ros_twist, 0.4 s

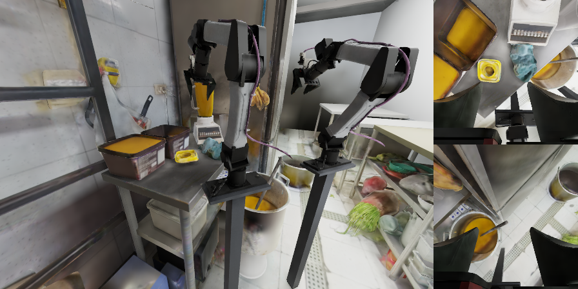R 275 -277 896, 83 -1 -55, -2 -100 0, 87. L 306 278 879, 55 3 -83, 0 -100 -4, 75. Camera -411 456 929, 88 -32 -36, -34 -94 0

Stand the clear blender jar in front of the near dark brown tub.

right_twist: {linear: {x: 0.000, y: 0.000, z: 0.000}, angular: {x: 0.00, y: 0.00, z: 0.00}}
right_gripper: {position: 0.087}
left_twist: {linear: {x: 0.132, y: 0.005, z: -0.068}, angular: {x: 0.01, y: -0.79, z: 0.25}}
left_gripper: {position: 0.044}
